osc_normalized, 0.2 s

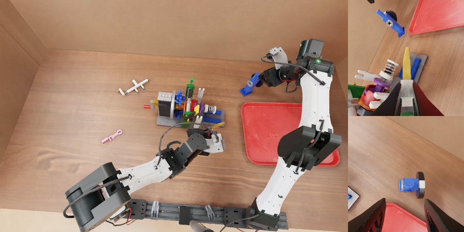R 548 -298 189, 49 31 -82, 54 -84 1, 49. L 298 -73 137, 71 -55 -44, -68 -37 -63, 14. Camera 36 57 868, 40 1 -92, 7 -100 2

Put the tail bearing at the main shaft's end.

[0.001, -0.001, 0.003, 0.000, 0.000, 0.000, -0.04, -0.013, -0.018, -0.074, -0.079, 0.133, 0.166, 1.00]
